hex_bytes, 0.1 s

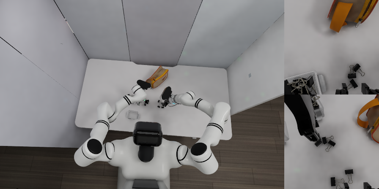R 162 1227 353, -31 93 19, 52 0 86, 33. L 6 1221 346, 10 99 9, 93 -6 -36, 33. Camera 1276, 0 95 32, 100 0 0

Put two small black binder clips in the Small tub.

8308078688008008007838237F786080080080079E
